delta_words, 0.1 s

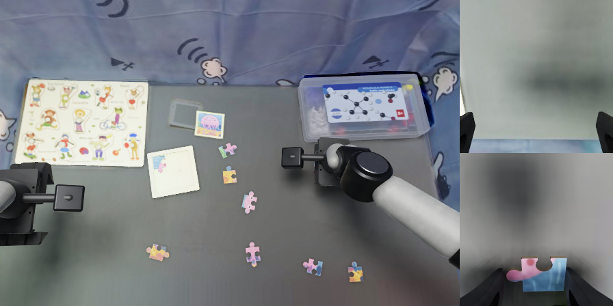R 223 732 175, 0 100 1, 8 -1 100, 43. L -337 606 74, 0 100 0, 3 0 -100, 89. Camera 743, 1 96 29, 100 -1 0

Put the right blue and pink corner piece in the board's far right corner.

R right 0 tipaway 0 close 9 L right 0 tipaway 0
